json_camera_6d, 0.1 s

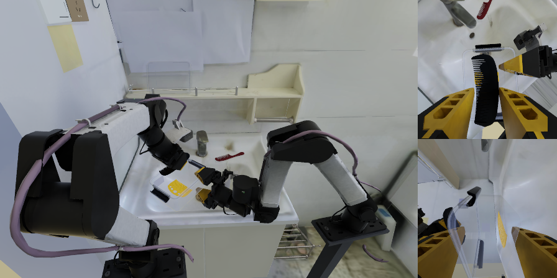R -35 150 694, -80 -31 51, 1 85 53, 74. L -108 74 641, 28 57 77, 77 34 -54, 38. Camera 577, 0 -84 -54
{"right": {"position": [-0.035, 0.150, 0.694], "rotation": [0.602, -0.433, 0.671, 0.012, 0.845, 0.534], "gripper": 0.074}, "left": {"position": [-0.108, 0.074, 0.641], "rotation": [0.569, -0.749, 0.340, 0.772, 0.343, -0.536], "gripper": 0.038}}

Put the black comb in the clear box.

{"right": {"position": [-0.035, 0.150, 0.694], "rotation": [0.602, -0.431, 0.672, 0.010, 0.846, 0.534], "gripper": 0.067}, "left": {"position": [-0.106, 0.107, 0.654], "rotation": [0.542, -0.740, 0.399, 0.804, 0.318, -0.503], "gripper": 0.032}}
